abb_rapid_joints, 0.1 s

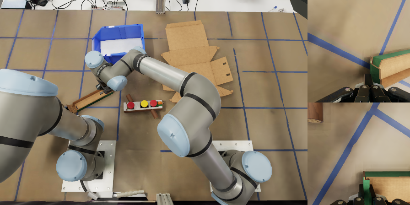R joints 138 -41 66 -116 -90 197, 421 295 25, 0 0 -100, -52 86 0, 10. L joints -14 -89 -142 -66 65 52, 287 522 38, 30 -51 -81, 41 -70 59, 0. Camera 28 52 959, 31 -1 -95, 0 -100 1
T_ROB_R: MoveAbsJ [137.7,-40.6,66.3,-116.2,-90.5,196.9], vmax, fine, tool0;
T_ROB_R: g_MoveTo 9.6;
T_ROB_L: MoveAbsJ [-14.1,-89.3,-141.9,-65.8,65.2,52.0], vmax, fine, tool0;
T_ROB_L: g_MoveTo 0.0;

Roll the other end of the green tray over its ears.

T_ROB_R: g_MoveTo 0.1;
T_ROB_L: MoveAbsJ [-14.6,-89.1,-142.2,-64.7,65.7,51.1], vmax, fine, tool0;
T_ROB_L: g_MoveTo 27.3;
